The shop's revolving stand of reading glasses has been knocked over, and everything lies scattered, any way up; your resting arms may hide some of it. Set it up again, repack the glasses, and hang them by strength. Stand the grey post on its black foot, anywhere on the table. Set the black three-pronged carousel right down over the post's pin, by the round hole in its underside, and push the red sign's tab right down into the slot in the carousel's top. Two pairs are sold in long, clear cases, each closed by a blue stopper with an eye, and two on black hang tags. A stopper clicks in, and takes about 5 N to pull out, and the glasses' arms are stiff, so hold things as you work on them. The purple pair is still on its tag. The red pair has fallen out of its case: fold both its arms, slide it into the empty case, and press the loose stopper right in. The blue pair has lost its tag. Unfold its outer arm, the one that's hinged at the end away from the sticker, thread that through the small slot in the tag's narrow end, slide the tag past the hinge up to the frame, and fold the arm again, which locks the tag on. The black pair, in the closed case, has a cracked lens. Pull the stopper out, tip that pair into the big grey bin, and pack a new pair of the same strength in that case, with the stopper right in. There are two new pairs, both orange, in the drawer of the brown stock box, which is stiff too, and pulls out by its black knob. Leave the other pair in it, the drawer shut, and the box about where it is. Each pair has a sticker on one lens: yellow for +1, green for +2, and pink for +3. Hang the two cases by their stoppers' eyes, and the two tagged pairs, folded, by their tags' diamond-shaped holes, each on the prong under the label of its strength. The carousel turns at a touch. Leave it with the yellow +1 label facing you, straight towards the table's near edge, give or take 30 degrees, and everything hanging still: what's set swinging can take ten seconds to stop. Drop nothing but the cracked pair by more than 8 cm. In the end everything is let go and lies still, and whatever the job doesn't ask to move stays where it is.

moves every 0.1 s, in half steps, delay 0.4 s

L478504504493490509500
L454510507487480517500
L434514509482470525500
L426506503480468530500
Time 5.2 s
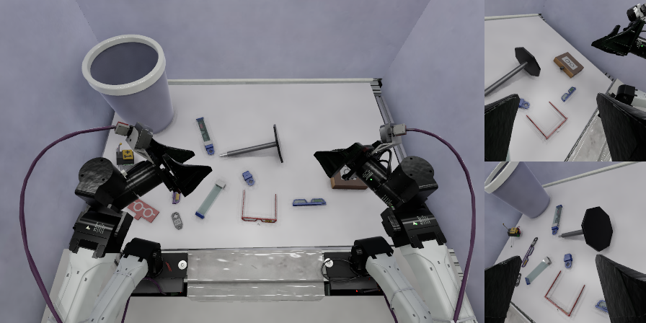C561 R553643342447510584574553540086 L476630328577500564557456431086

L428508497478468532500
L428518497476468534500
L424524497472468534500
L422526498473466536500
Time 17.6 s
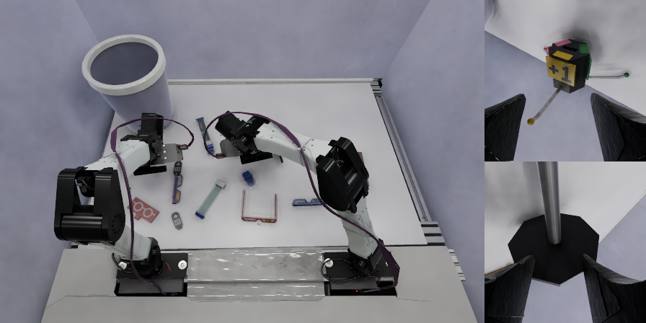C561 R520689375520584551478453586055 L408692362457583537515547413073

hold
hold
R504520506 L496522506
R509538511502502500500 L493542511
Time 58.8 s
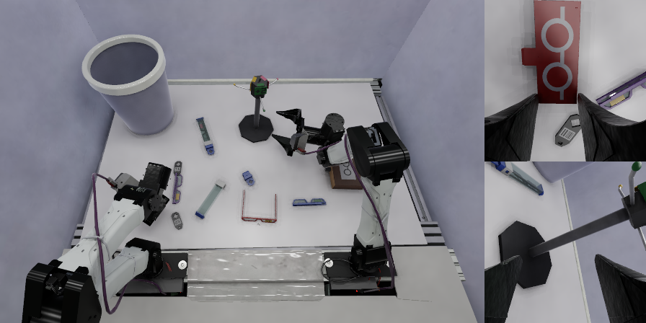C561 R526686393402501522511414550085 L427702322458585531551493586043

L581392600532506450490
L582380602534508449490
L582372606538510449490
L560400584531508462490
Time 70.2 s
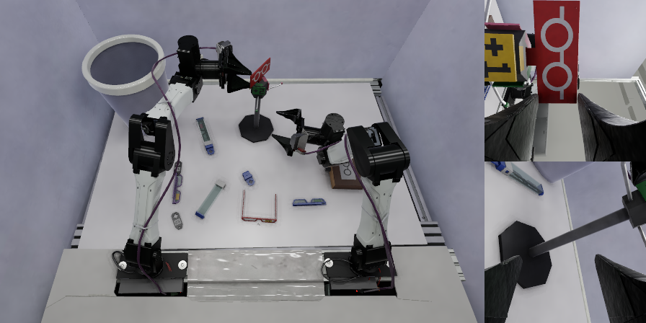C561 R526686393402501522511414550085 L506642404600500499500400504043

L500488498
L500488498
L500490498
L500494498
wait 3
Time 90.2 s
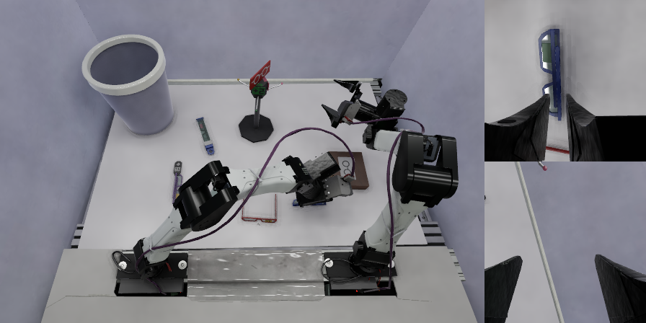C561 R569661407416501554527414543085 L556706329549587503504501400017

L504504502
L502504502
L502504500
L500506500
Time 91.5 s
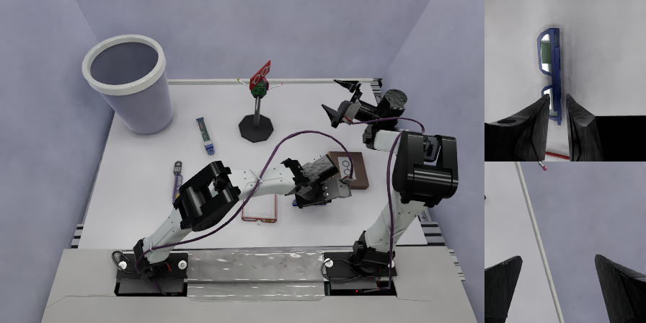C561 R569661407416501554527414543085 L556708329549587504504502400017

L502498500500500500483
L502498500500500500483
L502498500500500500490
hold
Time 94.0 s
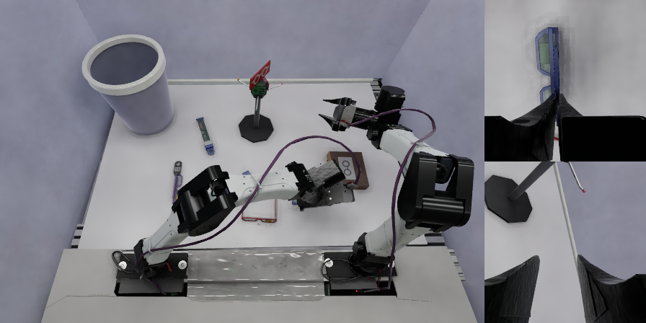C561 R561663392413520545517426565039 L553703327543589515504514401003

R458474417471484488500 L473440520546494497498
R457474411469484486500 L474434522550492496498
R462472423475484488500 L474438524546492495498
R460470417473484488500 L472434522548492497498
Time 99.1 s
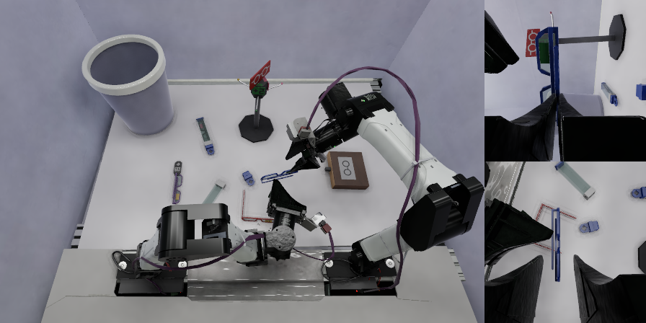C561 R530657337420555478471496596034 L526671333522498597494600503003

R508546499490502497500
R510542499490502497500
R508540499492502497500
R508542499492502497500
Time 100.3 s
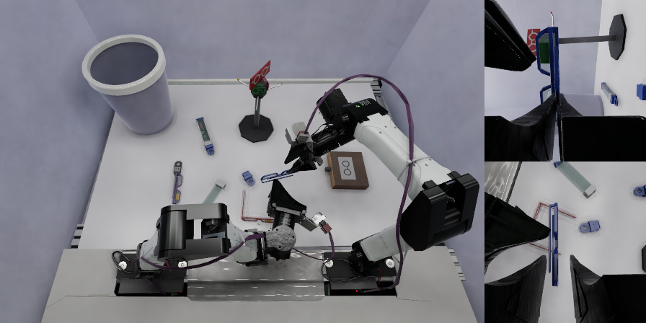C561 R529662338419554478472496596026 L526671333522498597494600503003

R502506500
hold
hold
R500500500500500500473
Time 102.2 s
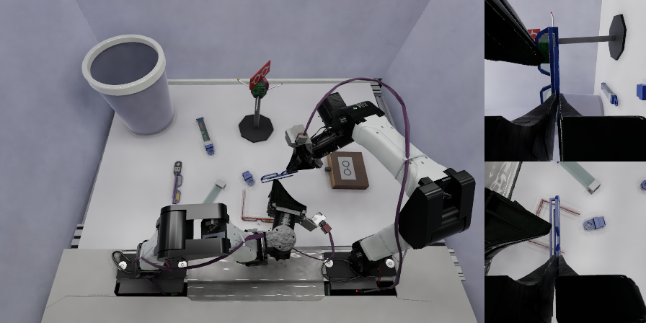C561 R530665337419554477473500596003 L526671332526499597493600503003

R504504498 L500506474496556500498
R502504500 L500506474496556502498
R502504502 L496506476498556502498
R502504504 L496506476498556502498
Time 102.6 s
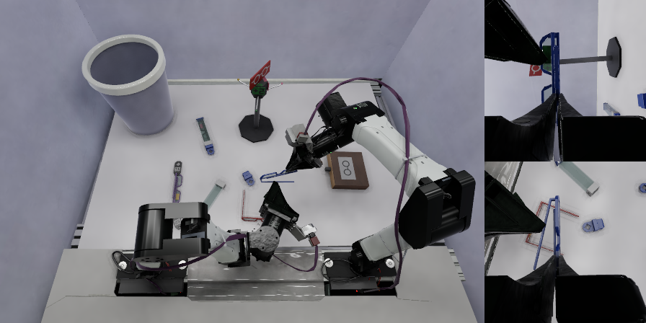C561 R530665337419553477472499596003 L526670329547501588492600503003

R502504504 L494508476498558504498
R502504502 L492508476498558504498
R502502502 L490506477498558504498
L490506475498558504498
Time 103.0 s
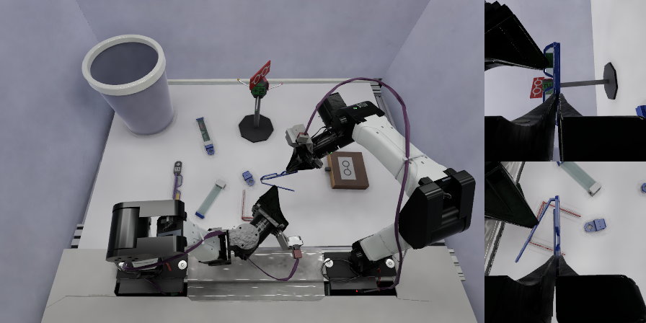C561 R530665337419553476472500596003 L525670325569503572493600503003

R504502500 L488506475498558504498
R504502498 L488508473498558504498
R502502498 L486508473500560504498
L484508473500560504498
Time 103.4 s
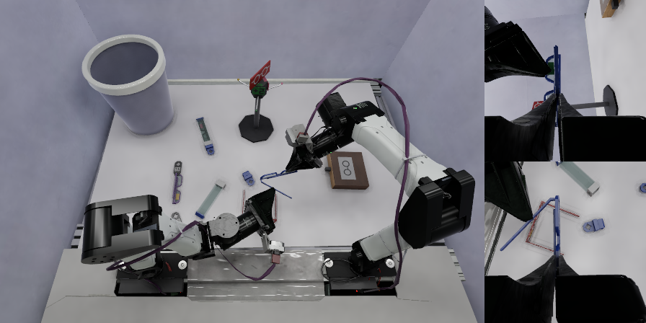C561 R530665337419553477472499596003 L523670323586505551492600502003

L482508471502560504498
R502498496 L480506471502560504498
R502500494 L486506473502546504498
R502498494 L486506475502544504498
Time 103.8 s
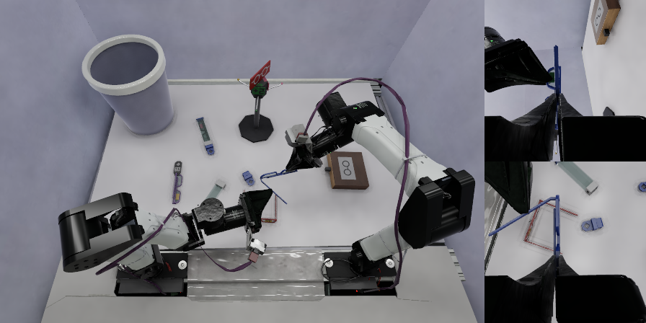C561 R530666338419554478472498596003 L521670321597507523492600501003

R504500496 L486508479502544504498
L487508487502538504498
L485508487502542504498
L485510489502546504498
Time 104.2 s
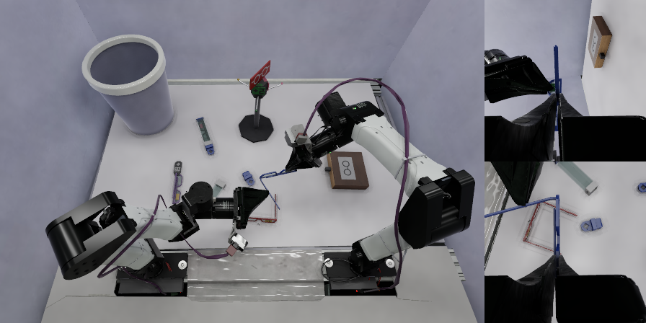C561 R530666338419554477472498596003 L518670319600508502492600501003

L487510491504538502498
R504502502 L493510490504528502498
L497510490504516500498
L497510488504514500498
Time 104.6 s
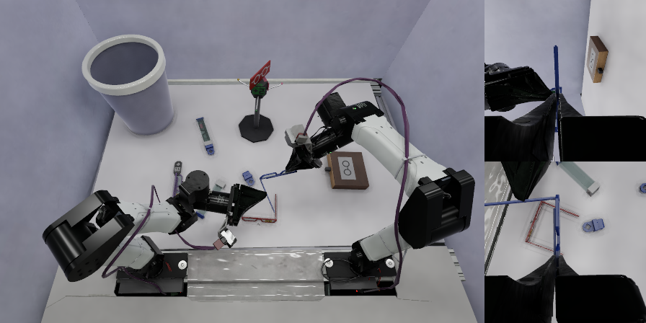C561 R530665337419554477472499596003 L516669318598509485491600501003

L497510490504512500498
L497510490504512500498
L497510490502510498498
L499508488502508498498
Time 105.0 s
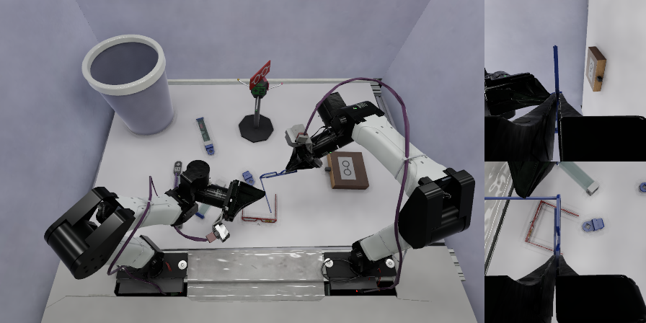C561 R530665338419554477472499596003 L515669318597510476491600502003

L497506488500506500498
L497504488
L497504490
L497504490
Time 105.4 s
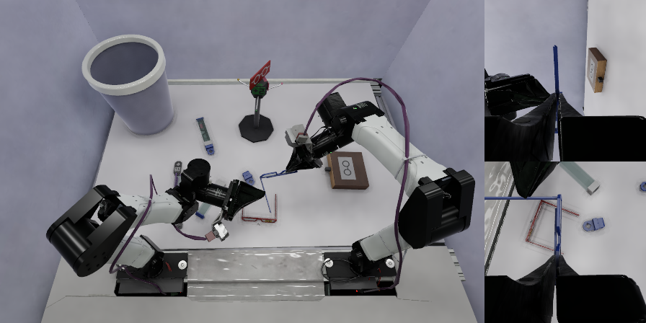C561 R530666337419554477472499596003 L515670318596510474491599505003

L497504490
L497504490
L497502492
L497504492
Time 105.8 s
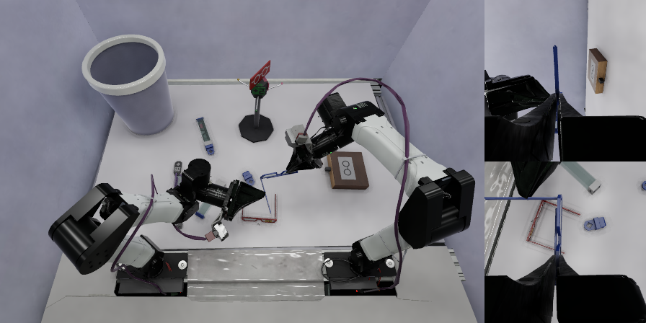C561 R530666337419554477472500596003 L515670318596510473491599506003

R498498504 L497504492
R498498504 L497504492
R498498504 L497504492
R498498504 L497504492
R498498504 L497504492
R498498504 L497504492
R498498504 L497504492496502500528
R498498506 L498504494496502500528
R498498506 L498504496494500502524
R488492507505498508497 L499506508496494504500
R484488505503498510497 L499508512496490504500
R486488505503498510497 L499508512496490504500
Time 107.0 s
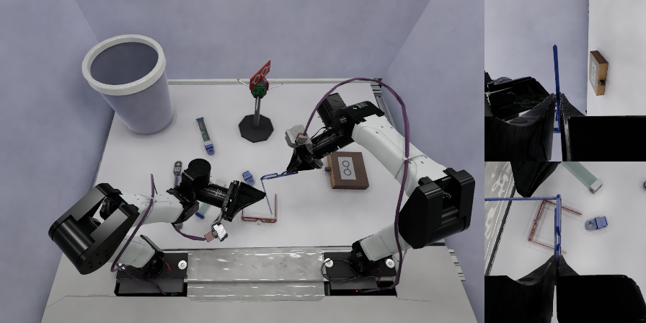C561 R532667336421557476473503596003 L515670316595509468493600507028

R486488505503498510497 L501506512496490504500
R486490503503498510497 L485502515498492502500
R488490503503498508497 L473498516
R490492501502498506497 L465496515
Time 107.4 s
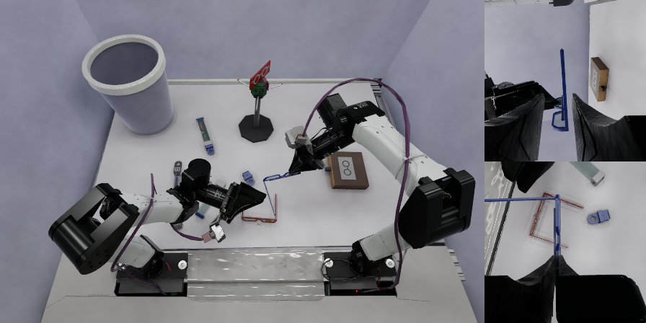C561 R532667337422557477473502596003 L515670315594509468493600506030

R494496498 L474498502
R496498498 L479500491498508500500
L483502487498510500500
L481502489498508500500
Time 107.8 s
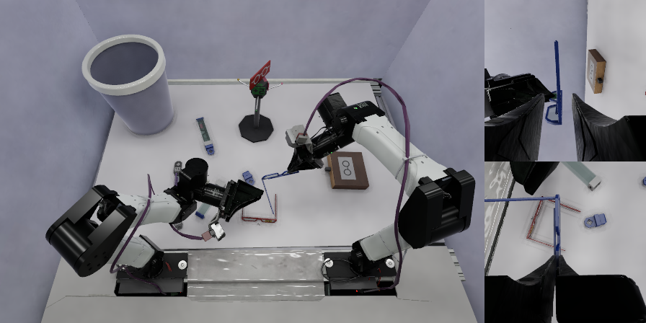C561 R531666337420555477473500596003 L512670320596510474491600505030

L481498491500508498500
L481498491500510498500
L481498491500510498500
L487498491500510498500
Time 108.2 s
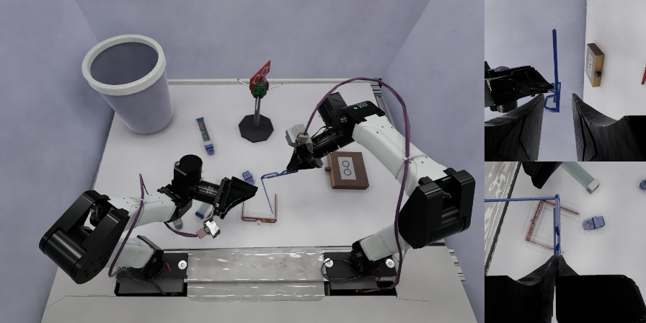C561 R530666338419554477473500596003 L508670321596510475491599504030

L493492488502510498500
L499490488504510496500
L501486492504508496500
L504484494504508496500
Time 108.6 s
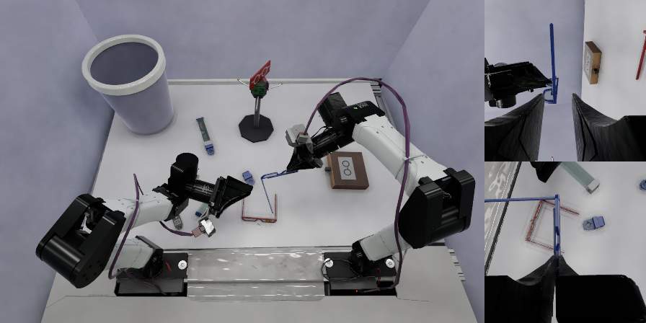C561 R530666338419554477473500596003 L506671321596510475490599503030

L504484494504508496500
L504484496504506496500
L504484500504504496500
L504488502
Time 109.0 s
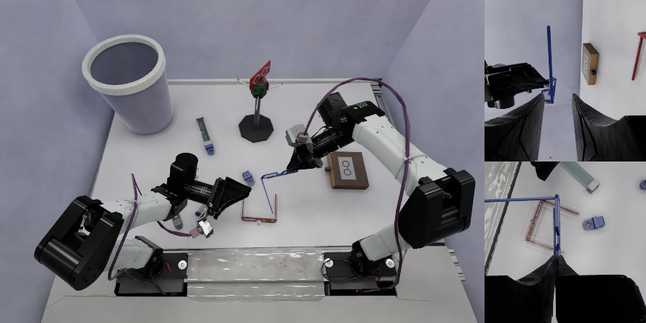C561 R530666338419554477473500596003 L505671320596511474490599503030

L502492502
L502494502
hold
hold
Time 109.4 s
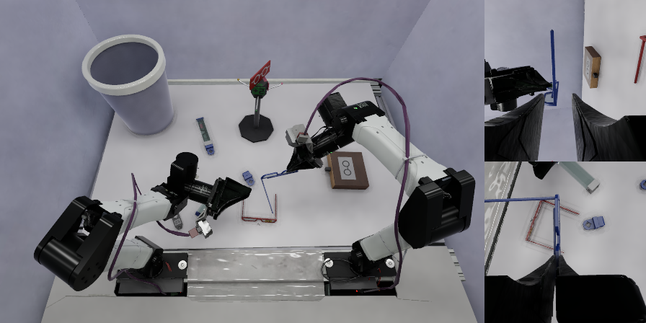C561 R530666338419554477473500596003 L505670320595510471491600504030

hold
hold
hold
hold
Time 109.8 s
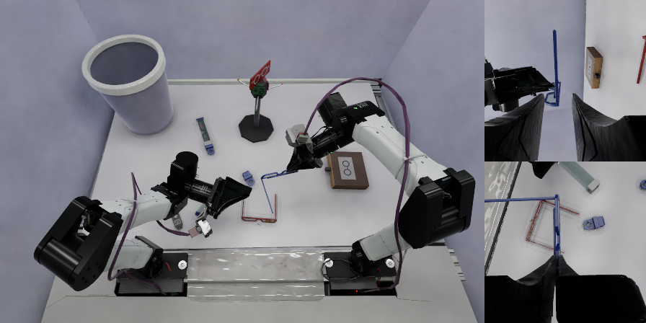C561 R530666338419554477473500596003 L505670320595509471491600504030

hold
L497510514486492507521
L496520524473484516521
L492528535461478521515
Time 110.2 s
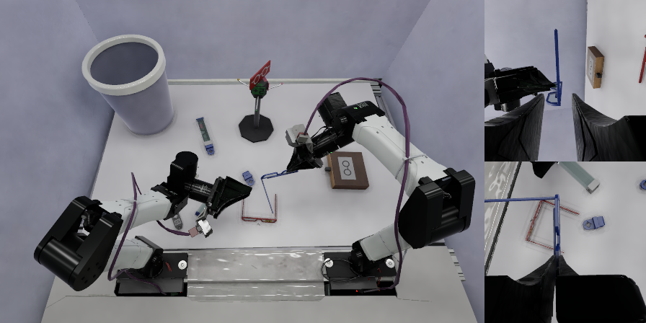C561 R530666338419554477473500596003 L505669320595509471492600505030

L489536543454472527500
L485542543450468528500
L483546541446468530500
L479550538444466530500
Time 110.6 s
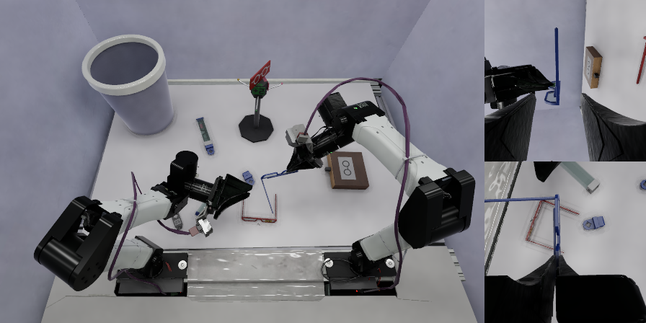C561 R530666338419554477473500596003 L505670321596510473489599498050

L477548538444466530500
L474548534444464528500
L472548530444464528500
L470548526444464526500
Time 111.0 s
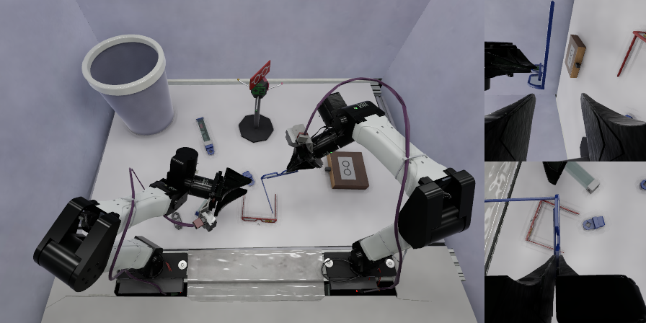C561 R530666338419554477473500596003 L504673326597515481481596478050

L468546526446464526500
L466546525446464526500
L463544521446464526500
L461544517446462524500
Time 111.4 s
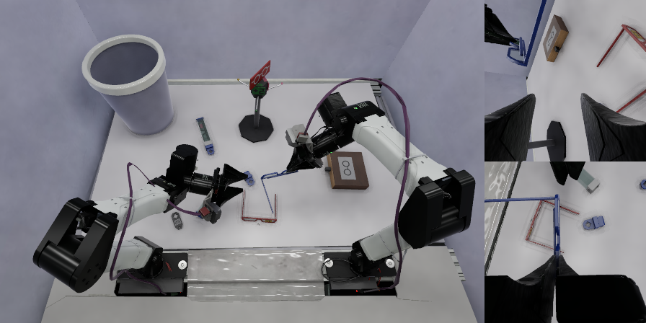C561 R530666338419554477473500596003 L502678331597524492475583451050

L461544513446462524500
L459542509448462524500
L461538509448460524500
L459536509449460522500
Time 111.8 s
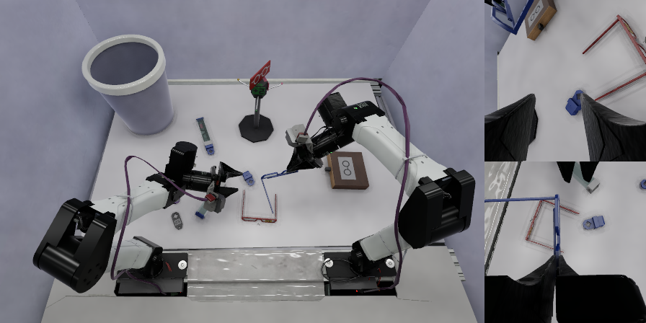C561 R530666338419554477473500596003 L498682335595532500477567430050

L456536505449460522500
L454536503449458522500
L454532501449458522500
L454530497451458520500
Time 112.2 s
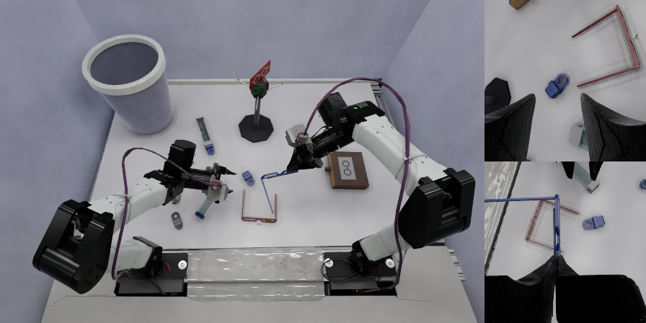C561 R530666338419554477473500596003 L494685337591540506484550415050

L454528495451458520500
L451528493453456519500
L453524491453456519500
L453522489455456519500
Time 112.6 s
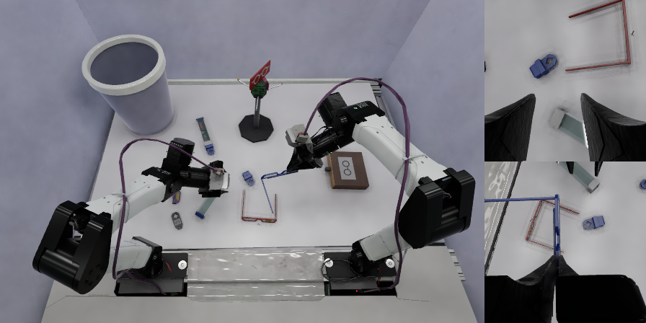C561 R530666338419554477473500596003 L489689338586549512497529404050

L451520488455456519500
L451518486455454519500
L451518486455454519500
L451516484457454519500
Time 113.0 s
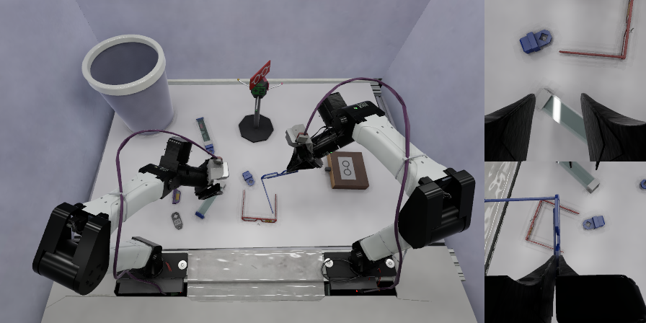C561 R530666338419554477473500596003 L483692337579559517516506401050

L451514482457454521500
L450512480459452521500
L450512478459452521500
L450510476459450521500
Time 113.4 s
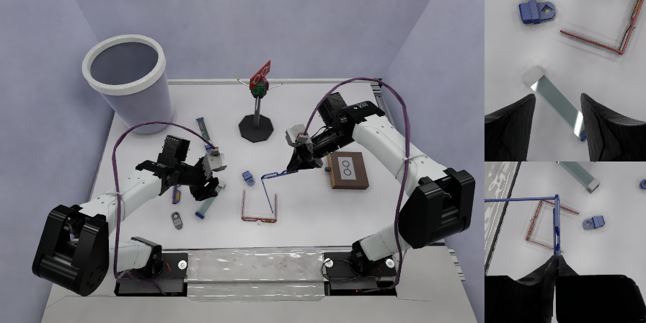C561 R530666338419554477473500596003 L479693336572567519533491406050

L450508476461450521500
L450506474461450521500
L450504474463450521500
L450502472463450521500
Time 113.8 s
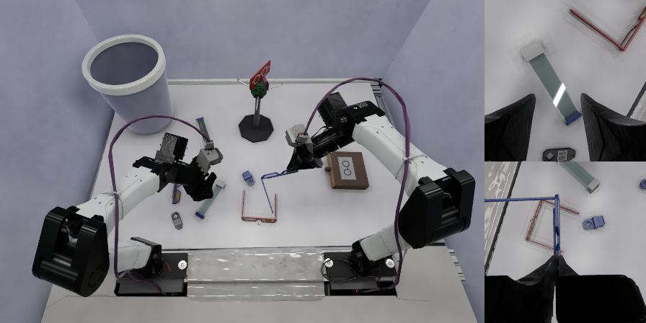C561 R530666338419554477473500596003 L473694334561577520556476420050

L450500470464450523500
L450498468466448523500
L450498468466448523500
L449496466468448524500
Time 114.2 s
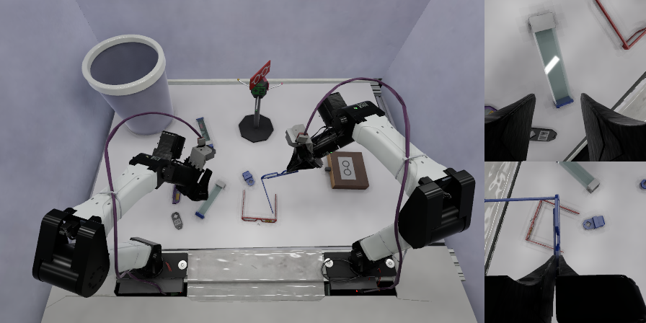C561 R530666338419554477473500596003 L467694332551584519574469440050

L449496466468448524500
L449494464468448524500
L449492464468448526500
L447490462470446526500
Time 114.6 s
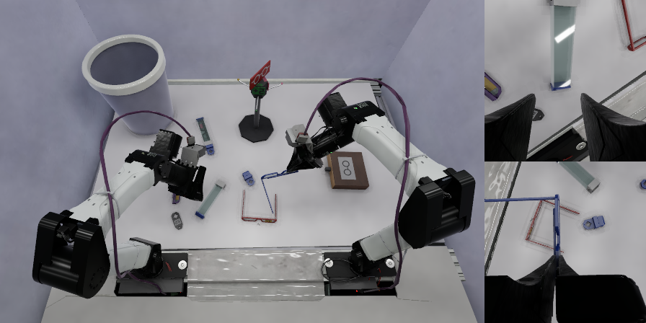C561 R530666338419554477473500596003 L462693329540590517588468464050

L449488460470448528500
L447488458472446528500
L447488458472446530500
L449490458472446530500
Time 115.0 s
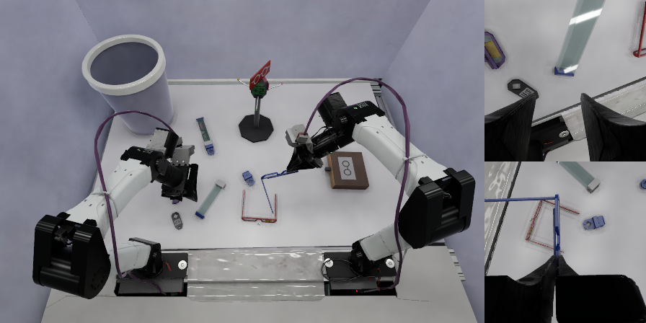C561 R530666338419554477473500596003 L457692326529595514596472490050

L451490457472446530500
L451502459474450530500
L451512461476454530500
L459532465482468525500
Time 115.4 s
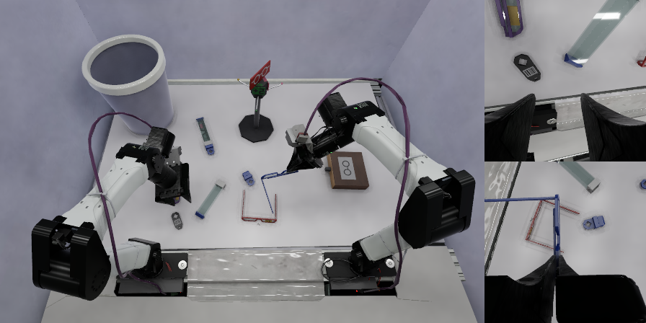C561 R530666338419554477473500596003 L452690323517598509597482517050

L468546468483482519500
L474556468485492515500
L476558472487496513500
L478552479491498511500
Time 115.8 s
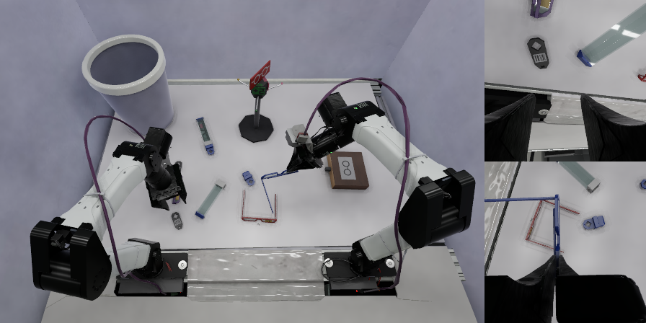C561 R530666338419554477473500596003 L449689321508600505592490537050

L479546483491500511500
L481542483491500511500
L481542481491500511500
L480542477489500511500
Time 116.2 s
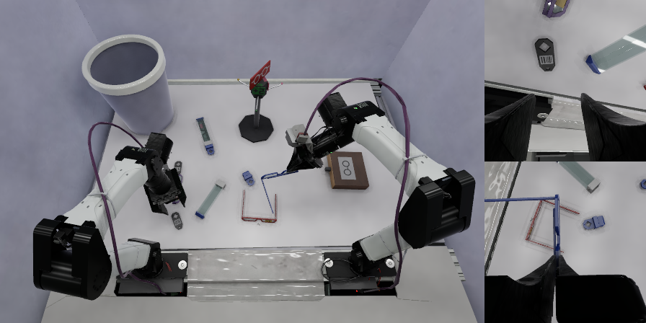C561 R530666338419554477473500596003 L447694319505600503590494542050

L480542475489500509500
L480536477489500509500
L480530477489502509500
L480524477489502509500
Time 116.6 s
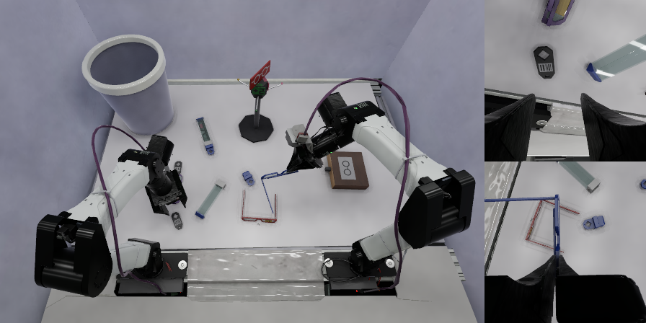C561 R530666338419554477473500596003 L447697320505600504590494543050

L482522475489502509500
L482522473489502509500
L482522473487502509500
L482518475489502509500
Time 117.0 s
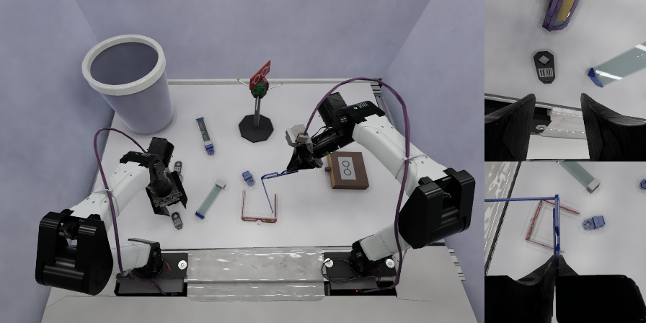C561 R530666338419554477473500596003 L447699320505600504590494543050

L487512483492502507500
L491504489496502504500
L496500494
hold
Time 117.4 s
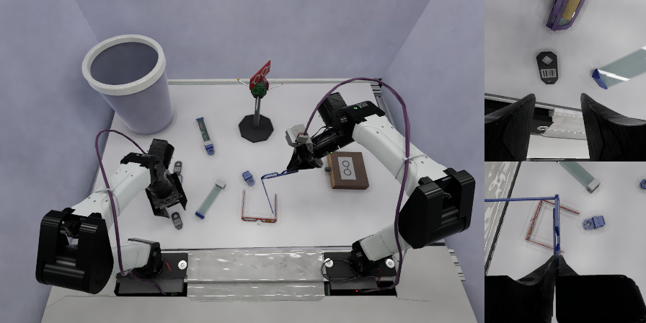C561 R530666338419554477473500596003 L446701318504600501590496544050

hold
hold
hold
hold
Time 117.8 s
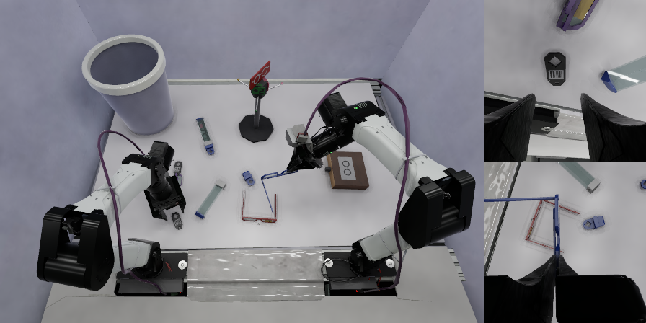C561 R530666338419554477473500596003 L445702317501600499590499543050

hold
hold
hold
hold
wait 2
